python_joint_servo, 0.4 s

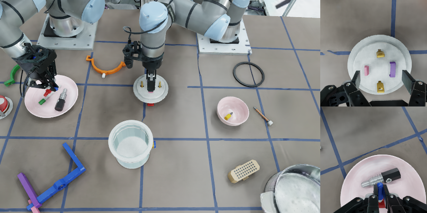R joints 63 -98 141 -133 -74 -96, 385 -335 83, 11 26 -96, 93 -37 1, 12. L joints -120 -101 -120 -48 90 61, 349 23 80, 0 0 -100, -100 0 0, 76. Camera 876 14 801, -50 5 -86, 1 100 5
right.servo_j([1.097, -1.709, 2.454, -2.317, -1.285, -1.682])
right.gripper.move(0.012)
left.servo_j([-2.089, -1.770, -2.100, -0.839, 1.570, 1.056])
left.gripper.move(0.076)

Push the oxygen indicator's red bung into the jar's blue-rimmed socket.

right.gripper.move(0.000)
left.servo_j([-2.089, -1.730, -2.074, -0.906, 1.570, 1.056])
left.gripper.move(0.075)
